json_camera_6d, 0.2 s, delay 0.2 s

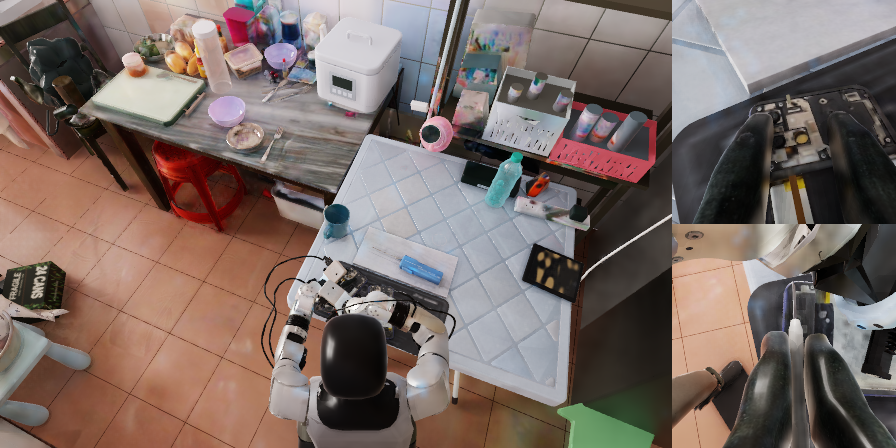R -16 239 1157, -48 11 87, 59 -69 42, 7. L 44 156 1241, 75 -23 62, 59 67 -46, 27. Camera 1158, -2 -55 -83
{"right": {"position": [-0.016, 0.239, 1.157], "rotation": [-0.648, -0.713, -0.268, 0.589, -0.693, 0.416], "gripper": 0.007}, "left": {"position": [0.044, 0.156, 1.241], "rotation": [0.309, -0.707, -0.636, 0.588, 0.668, -0.456], "gripper": 0.027}}

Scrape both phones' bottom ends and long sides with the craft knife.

{"right": {"position": [-0.013, 0.243, 1.158], "rotation": [-0.649, -0.714, -0.264, 0.591, -0.691, 0.416], "gripper": 0.000}, "left": {"position": [0.041, 0.164, 1.247], "rotation": [0.323, -0.724, -0.609, 0.594, 0.656, -0.465], "gripper": 0.026}}
